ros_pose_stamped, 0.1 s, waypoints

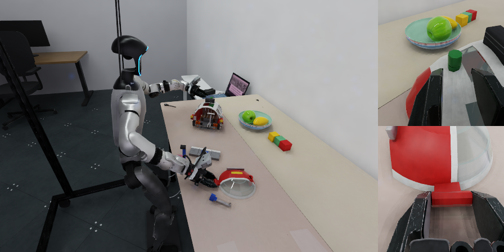R 284 -368 14, 82 -28 -49, -27 -96 10, 36. L 411 175 141, 73 -65 -21, -67 -75 0, 27. Camera 69 -845 587, 20 83 -53, 97 -23 0
right_pose: {position: {x: 0.2844, y: -0.3683, z: 0.0140}, orientation: {x: 0.858, y: -0.094, z: 0.493, w: 0.112}}
right_gripper: {position: 0.0356}
left_pose: {position: {x: 0.4114, y: 0.1750, z: 0.1405}, orientation: {x: 0.728, y: -0.278, z: 0.586, w: 0.224}}
left_gripper: {position: 0.0266}

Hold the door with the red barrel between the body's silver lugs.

right_pose: {position: {x: 0.2848, y: -0.3673, z: 0.0119}, orientation: {x: 0.861, y: -0.090, z: 0.488, w: 0.112}}
right_gripper: {position: 0.0050}
left_pose: {position: {x: 0.4114, y: 0.1749, z: 0.1402}, orientation: {x: 0.727, y: -0.283, z: 0.582, w: 0.229}}
left_gripper: {position: 0.0273}
